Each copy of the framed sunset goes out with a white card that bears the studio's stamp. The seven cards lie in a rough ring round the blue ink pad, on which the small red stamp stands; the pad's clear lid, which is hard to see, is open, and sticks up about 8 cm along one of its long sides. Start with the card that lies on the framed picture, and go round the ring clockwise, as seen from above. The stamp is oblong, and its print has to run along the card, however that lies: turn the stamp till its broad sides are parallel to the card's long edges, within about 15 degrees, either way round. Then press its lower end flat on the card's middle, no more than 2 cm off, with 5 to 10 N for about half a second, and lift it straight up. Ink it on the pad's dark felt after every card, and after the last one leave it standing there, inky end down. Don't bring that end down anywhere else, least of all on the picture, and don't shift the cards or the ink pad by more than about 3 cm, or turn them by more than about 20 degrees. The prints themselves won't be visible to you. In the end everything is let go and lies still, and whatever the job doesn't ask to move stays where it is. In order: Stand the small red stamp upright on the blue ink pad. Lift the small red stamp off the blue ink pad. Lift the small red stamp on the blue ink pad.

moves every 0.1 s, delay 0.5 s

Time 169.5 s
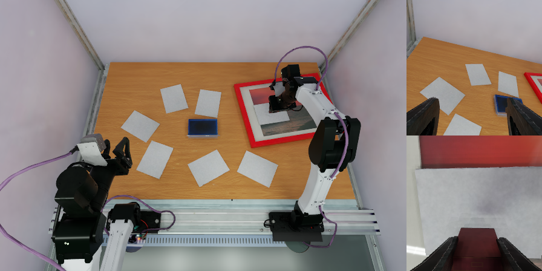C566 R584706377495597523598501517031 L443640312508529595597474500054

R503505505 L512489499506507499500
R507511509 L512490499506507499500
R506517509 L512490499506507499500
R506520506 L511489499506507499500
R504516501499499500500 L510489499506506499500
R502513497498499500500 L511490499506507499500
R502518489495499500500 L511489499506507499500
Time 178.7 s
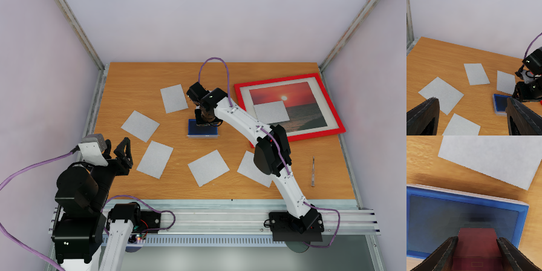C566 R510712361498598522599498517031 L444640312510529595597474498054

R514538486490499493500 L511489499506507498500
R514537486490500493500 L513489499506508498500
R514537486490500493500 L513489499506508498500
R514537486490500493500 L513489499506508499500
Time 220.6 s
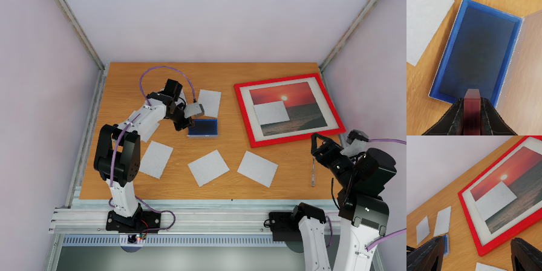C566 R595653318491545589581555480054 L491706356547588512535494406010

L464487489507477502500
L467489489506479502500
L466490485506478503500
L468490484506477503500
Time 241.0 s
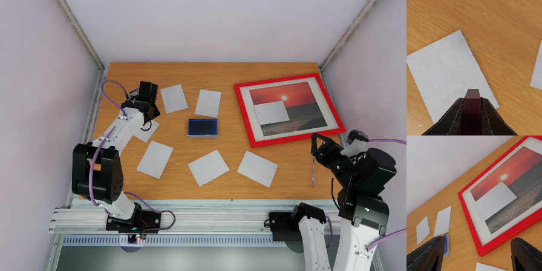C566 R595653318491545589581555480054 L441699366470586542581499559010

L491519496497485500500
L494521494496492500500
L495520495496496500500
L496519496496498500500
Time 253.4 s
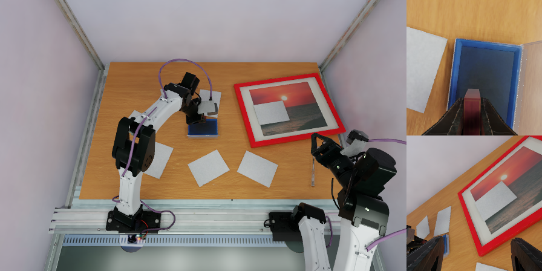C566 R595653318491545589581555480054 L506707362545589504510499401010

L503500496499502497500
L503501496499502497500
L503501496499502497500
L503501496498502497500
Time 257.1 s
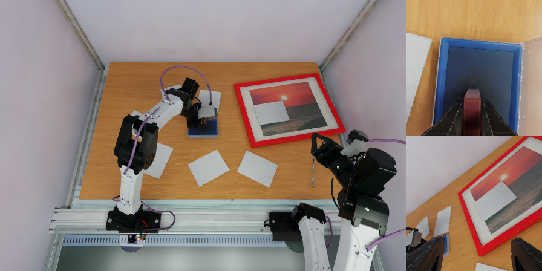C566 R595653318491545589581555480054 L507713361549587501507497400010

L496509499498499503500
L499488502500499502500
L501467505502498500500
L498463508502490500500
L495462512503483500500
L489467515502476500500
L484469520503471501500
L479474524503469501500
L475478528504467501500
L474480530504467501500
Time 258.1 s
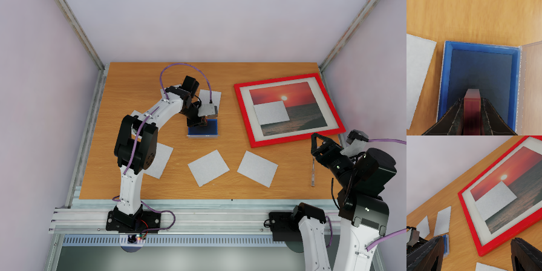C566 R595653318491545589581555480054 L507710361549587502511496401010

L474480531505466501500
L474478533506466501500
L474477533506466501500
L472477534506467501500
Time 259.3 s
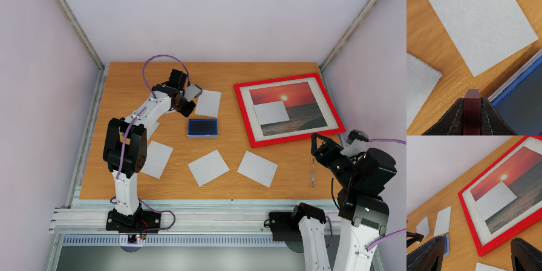C566 R595653318491545589581555480054 L490705378531589532578495438010

L469492533504465503500
L468491531504465503500
L468490529504465503500
L468491526503465503500
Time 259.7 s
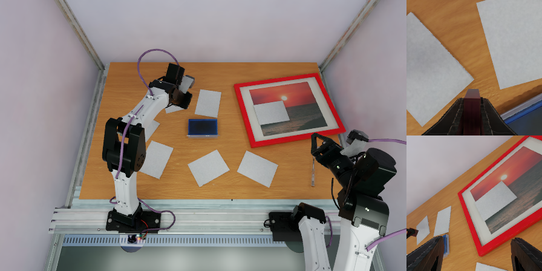C566 R595653318491545589581555480054 L484701387521588543592497461010

L469492523503465504500
L472496519502465504500
L474500515502466505500
L478507510501474504500
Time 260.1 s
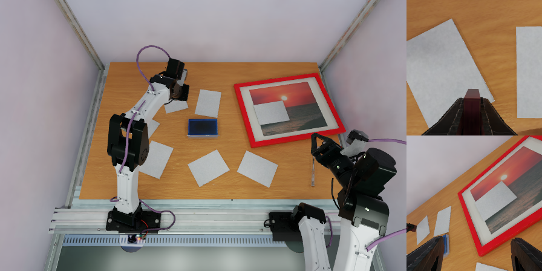C566 R595653318491545589581555480054 L479701395509587548599497487010

L482510506501483504500
L486510503501490504500
L488507504501493504500
L488508505501494505500
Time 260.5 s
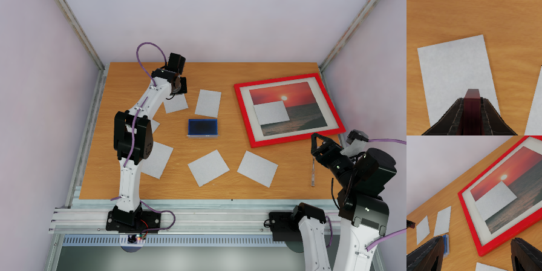C566 R595653318491545589581555480054 L474702402495587548599498514010

L488511505501494505500
L488510506502495504500
L489507507502495504500
L489506507503495504500
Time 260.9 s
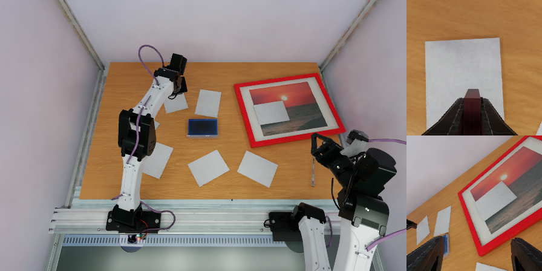C566 R595653318491545589581555480054 L472706402491588546597498523010

L490504507503495504500
L491501507503496504500
L491499507503496504500
L492499506503496504500
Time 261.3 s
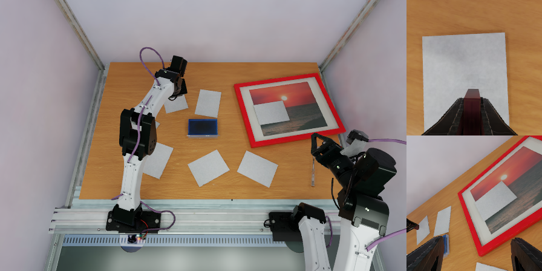C566 R595653318491545589581555480054 L471710402490589544597499523010

L492499506503496504500
L491497506504496503500
L491497506504496503500
L491497506504496504500
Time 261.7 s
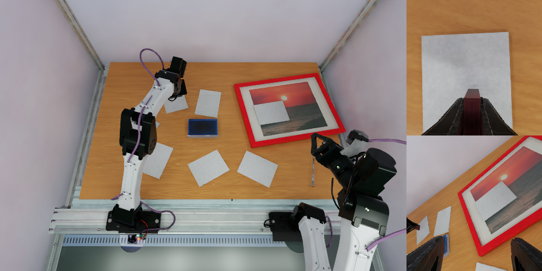C566 R595653318491545589581555480054 L471711402490590543597499524010

L492495506503496504500
L492493507504496503500
L492493507504496503500
L492494506504496503500
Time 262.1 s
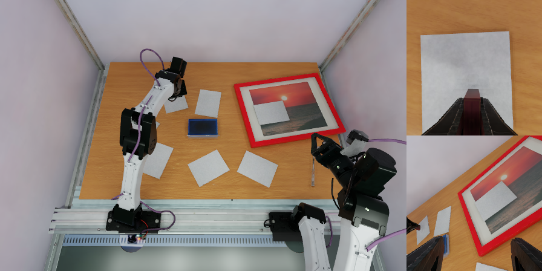C566 R595653318491545589581555480054 L471712402490590543597499524010

L492494506504496503500
L493493507504496503500
L492494506503496504500
L492494506503496504500
L489498509505494505500
L485502512506493506500
L485507512506493506500
L485513510505493506500
L486515505503493506500
L487514502501494506500
L488518496498495506500
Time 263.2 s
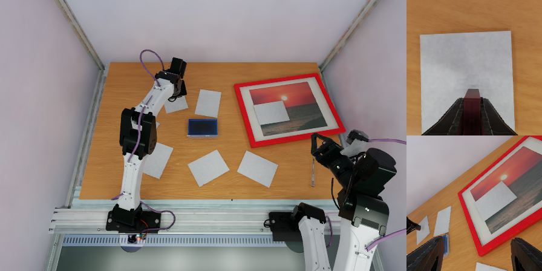C566 R595653318491545589581555480054 L471712403490589544597499524010

L487524491495495506500
L486535483491496507500
L486546476486496507500
L486545476487496507500
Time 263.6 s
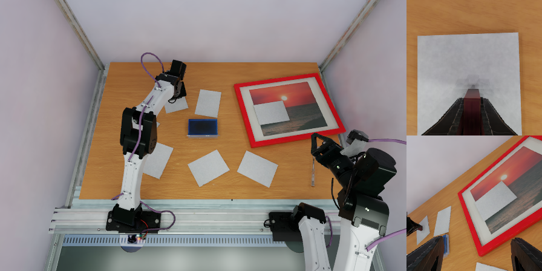C566 R595653318491545589581555480054 L470717403488589544597500525010

L486544476487496507500
L486544476487496507500
L485544476487496507500
L487528487493495507500
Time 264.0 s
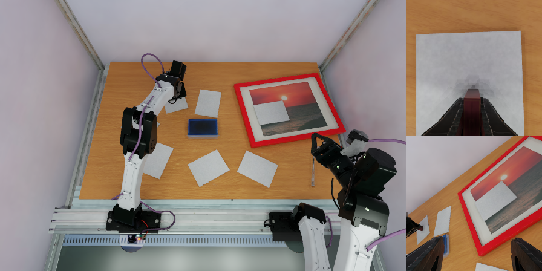C566 R595653318491545589581555480054 L470717403488589544597500525010

L488511497499495506500
L491488501501496505500
L493466505503497504500
L496463502503505503500
L500461500504512503500
L504468492503519503500
L508465488504523503500
L514460489507526502500
L518457491509527501500
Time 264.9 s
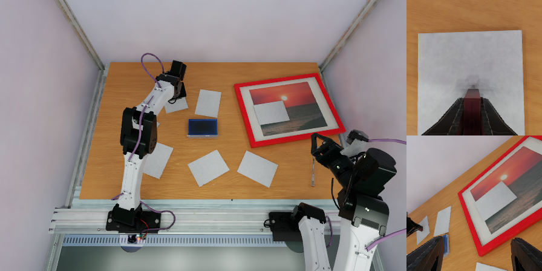C566 R595653318491545589581555480054 L470714403488589544597500525010

L521460490510527501500
L524464489509528500500
L525468487508528500500
L528469486508529500500
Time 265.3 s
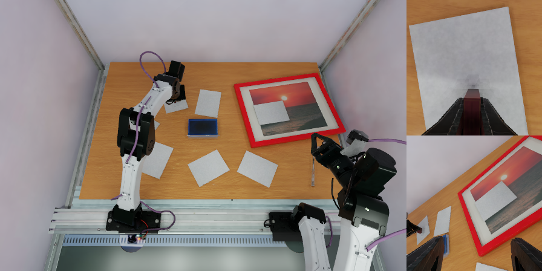C566 R595653318491545589581555480054 L472714397497591540600501505010

L530470484508529500500
L531469482508529500500
L531469482508529500500
L530470482508529500500
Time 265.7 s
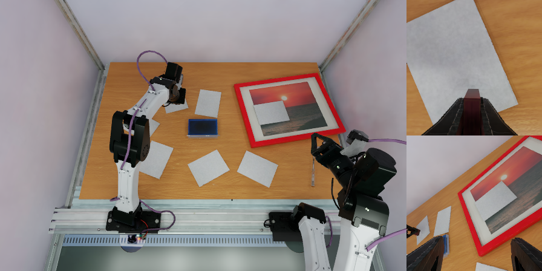C566 R595653318491545589581555480054 L476709392508591541598500480010

L529472481508529500500
L528475479507529500500
L527477477506529500500
L527477475506529500500
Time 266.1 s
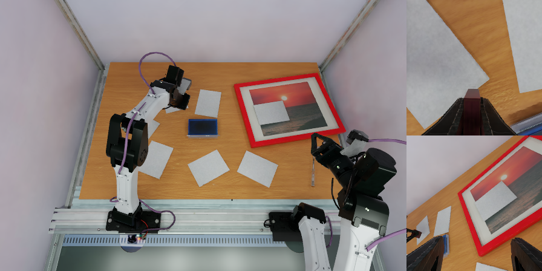C566 R595653318491545589581555480054 L484707384520591537589498455010

L527479473505529500500
L526480472504529500500
L525480473504529500500
L524481472504529500500
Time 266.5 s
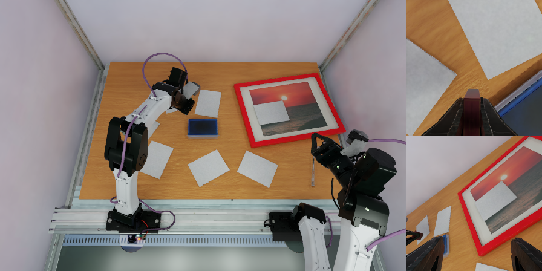C566 R595653318491545589581555480054 L491705379531589532574499433010

L523481474504529500500
L523481476504529500500
L520482480504530500500
L518482485504530499500
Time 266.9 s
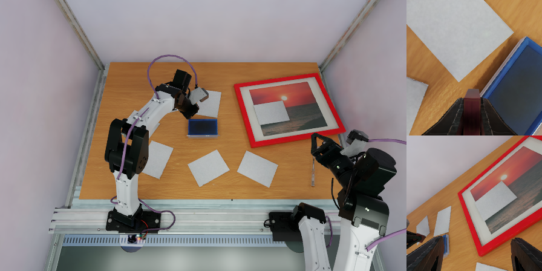C566 R595653318491545589581555480054 L498704371539589523554499416010

L513492491503523499500
L508506494500515499500
L505514495498509500500
L504513497498506500500
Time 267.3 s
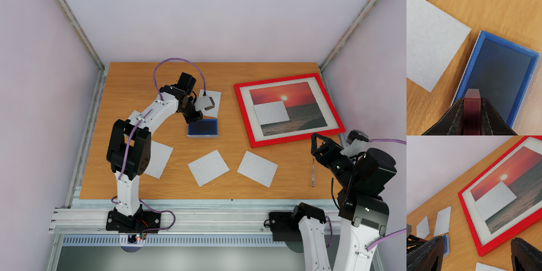C566 R595653318491545589581555480054 L504704364544589512529499404010

L504510498499504500500
L504508499499503499500
L504509500
L503511500
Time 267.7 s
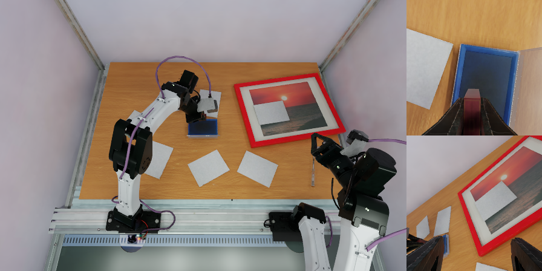C566 R595653318491545589581555480054 L506703362547588506512501401010

L502511500499502499500
L502508500
L502505501
L501503501
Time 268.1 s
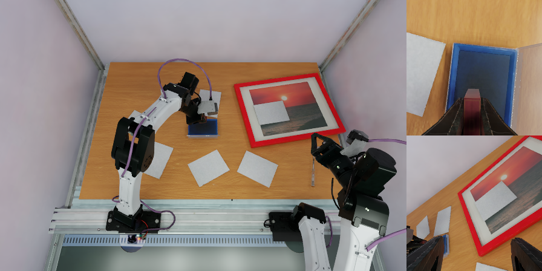C566 R595653318491545589581555480054 L507705362548588504509499400010

L501501501
hold
hold
hold
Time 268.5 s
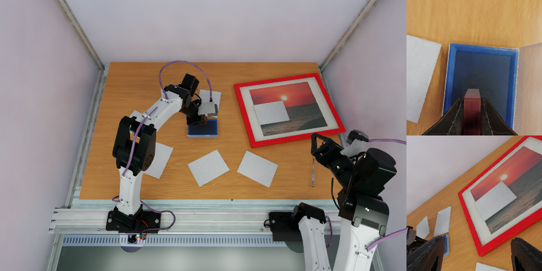C566 R595653318491545589581555480054 L507708361549587502508498400010

hold
hold
hold
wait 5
L500508502
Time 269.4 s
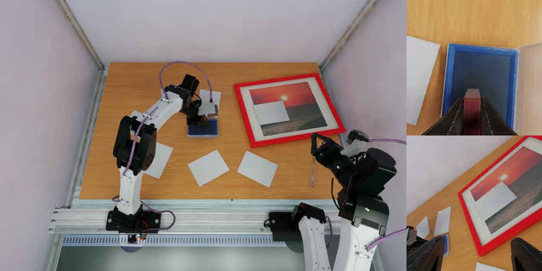C566 R595653318491545589581555480054 L507708361549587502507498400010

L501517502
L499520500500500501500
L497520496498500502500
L493521492496500505500
L491522490495500506500
L488528486493499508500
L484535482491499511500
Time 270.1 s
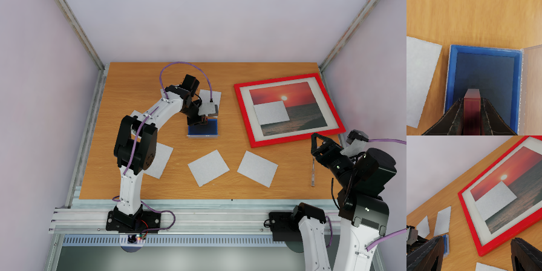C566 R595653318491545589581555480054 L508711362549587503507499400010

L484535482491499510500
L484534482491499510500
L484534482491499510500
L484534482491499511500
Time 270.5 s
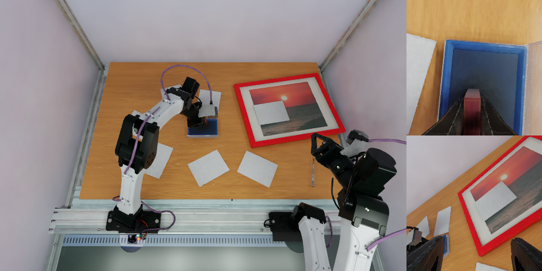C566 R595653318491545589581555480054 L507713362549587501507498400010

L490523488494499507500
L495511494498499504500
L497490497500499502500
L500468500501499500500
L500464504501491500500
L501461509502484500500
L501466513502476500500
L501468518502472501500
L502470524504470501500
L503473527504469501500
L505472531506469501500
L505470535507468500500
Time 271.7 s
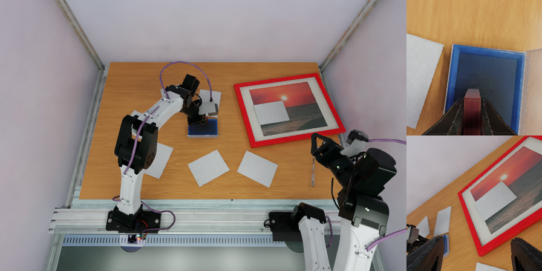C566 R595653318491545589581555480054 L508708363549587504515496401010

L505473537507468500500
L504478536506467500500
L503484535505467501500
L503491534504467502500
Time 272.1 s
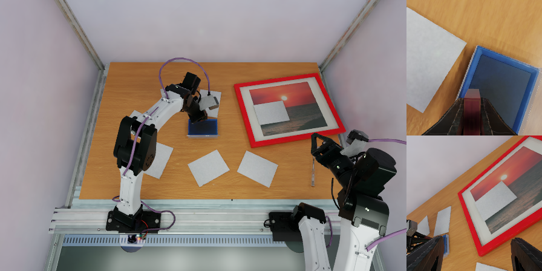C566 R595653318491545589581555480054 L508706368545588514540494408010

L502495533503467502500
L501494533503467502500
L499493531503466502500
L498493529503466502500
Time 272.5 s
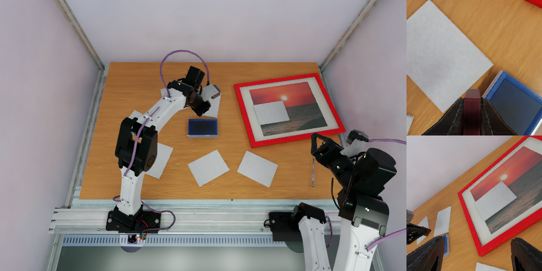C566 R595653318491545589581555480054 L510700377540587529562497422010

L497495525502466502500
L496497522502466503500
L494502518501468503500
L493507514501469504500
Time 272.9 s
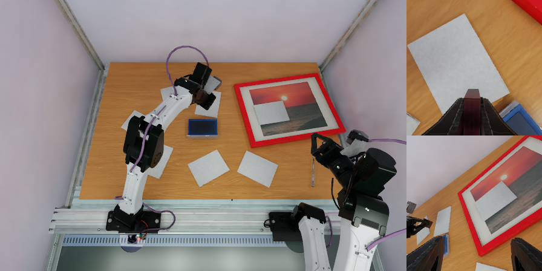C566 R595653318491545589581555480054 L512700387531587539580498441010

L491513508500477504500
L491515504500484504500
L491514502500490504500
L493510503501493504500
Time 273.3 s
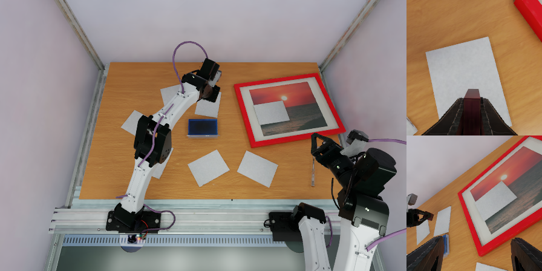C566 R595653318491545589581555480054 L514700395520586547593498464010

L493511503501495504500
L494512503501495504500
L495510504502496503500
L496509504502496503500
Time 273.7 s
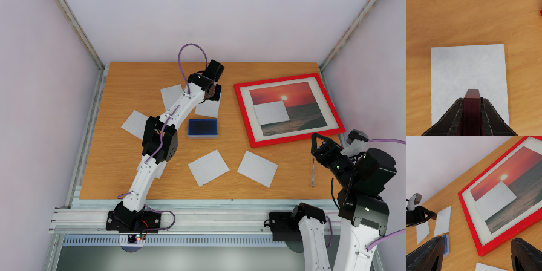C566 R595653318491545589581555480054 L513705396513587547597498477010

L496510505502496503500
L496508505502496503500
L496505505502496503500
L496500505503496502500
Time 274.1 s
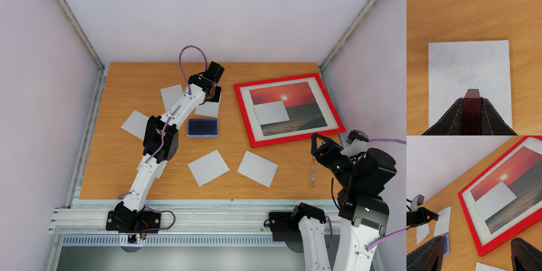C566 R595653318491545589581555480054 L513709396512588545598498478010

L497496506504496502500
L497493506504496502500
L497493506504497502500
L497493506504496502500
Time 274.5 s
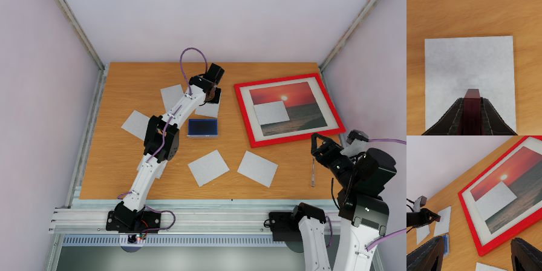C566 R595653318491545589581555480054 L513712396511589544598499478010

L497493506504497502500
L497493506504497502500
L497493506505496502500
L497493506504496502500
L497493506504497502500
L497493506504496502500
L497493506504496502500
L496501508506495502500
L495509510508494503500
L494513508507494503500
L493510505505494504500
L491515497500495506500
L487527488494495508500
L483539480490496510500
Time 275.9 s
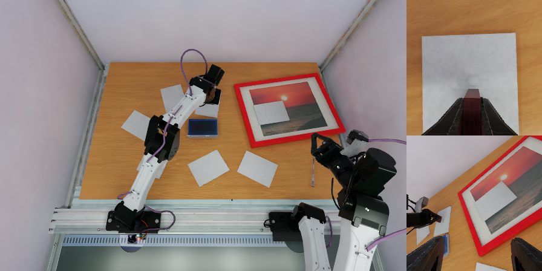C566 R595653318491545589581555480054 L513715396511589544598499478010

L480550473486496512500
L480550473486496512500
L480549474486496512500
L480549474487496512500
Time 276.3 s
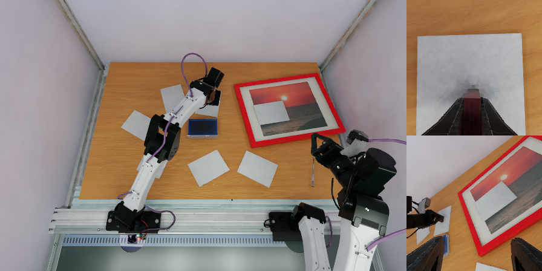C566 R595653318491545589581555480054 L513717397511588546598499479010

L480549474487496512500
L486530485493496509500
L490512494498495506500
L491501496499496505500
L492489498500497504500
L494477500501497504500
L495466502502498503500
L496464498504506502500
L494470491503514503500
L491478481501521504500
L493466482504525501500
L497454484508527498500
L499451484510528497500
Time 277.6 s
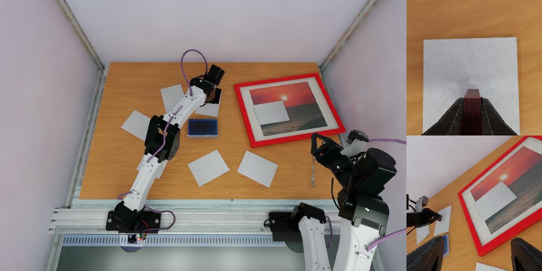C566 R595653318491545589581555480054 L514710398511587547598499478010

L501455482510529497500
L501463480509529498500
L500469477508530498500
L499472476507530499500
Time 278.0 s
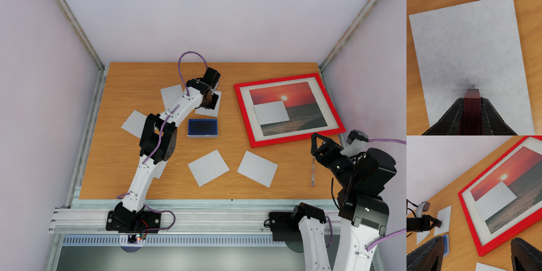C566 R595653318491545589581555480054 L510714389517592536591500458010

L498473475507530499500
L498472475508530498500
L497474472507530499500
L497476471506530499500
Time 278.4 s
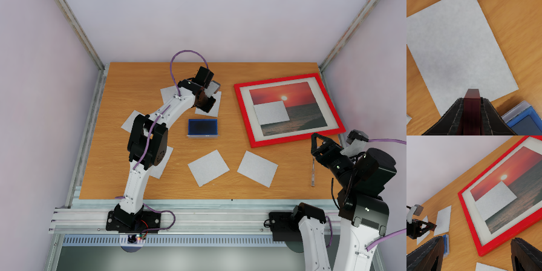C566 R595653318491545589581555480054 L510708381529591531576498435010

L497478472506530499500
L496482469504530500500
L494486470503530500500
L494488472502530500500
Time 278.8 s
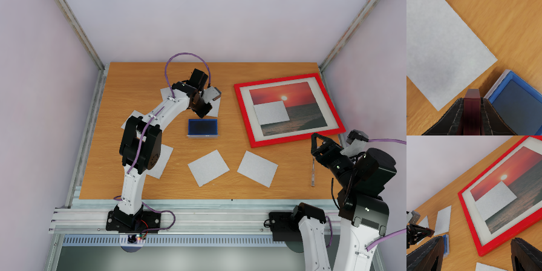C566 R595653318491545589581555480054 L509705373538590523555498417010

L495495479502523499500
L496500485501516499500
L497503491500510499500
L497506492499506499500
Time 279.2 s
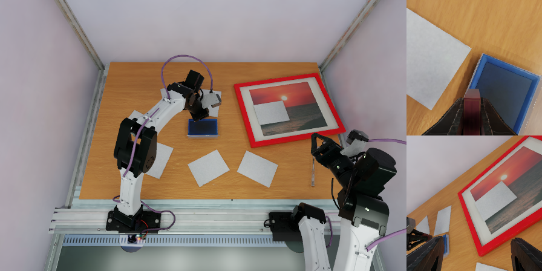C566 R595653318491545589581555480054 L509703367544589514530500405010

L497509493498504500500
L497512494497502500500
L498514496497502500500
L498516496
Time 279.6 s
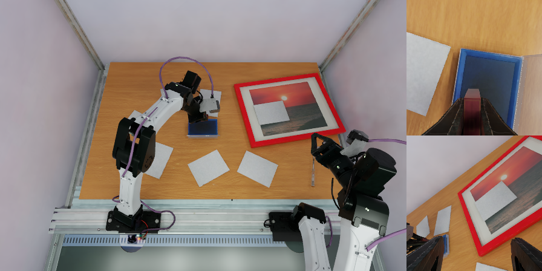C566 R595653318491545589581555480054 L508704363547588507512501401010

L497515497
L497511497
L498507497
L498505497
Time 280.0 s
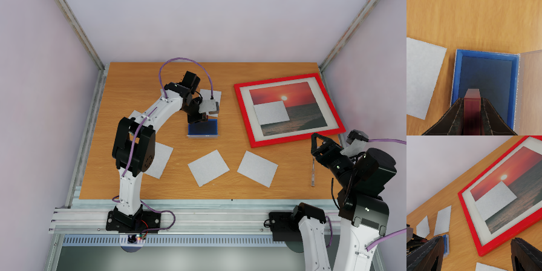C566 R595653318491545589581555480054 L508705363549587505508501400010

L498505497
L498504496
L498504497
L498504496
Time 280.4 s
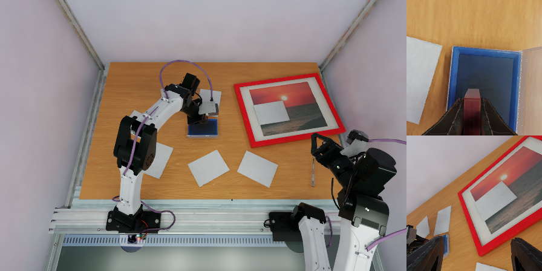C566 R595653318491545589581555480054 L508707363549587503508500400010

L498504496
L498504496
L498504496
L498504496
L498503497
L499501499
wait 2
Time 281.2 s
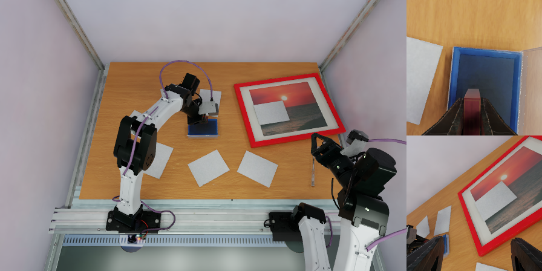C566 R595653318491545589581555480054 L508708363549587503508500400010

L499508500
L499516500
L498518498499501500500
L498516498499500501500
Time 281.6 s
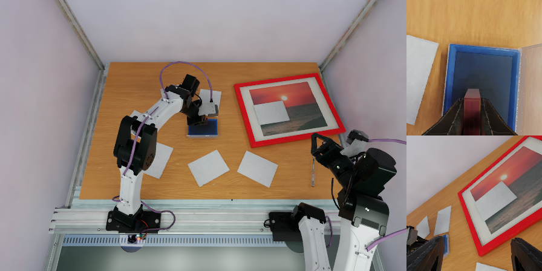C566 R595653318491545589581555480054 L507709362549587503508499400010

L496517496497500503500
L493519493496500505500
L489527489493500508500
L486534485491499510500
L486534485491499510500
L486533485491499510500
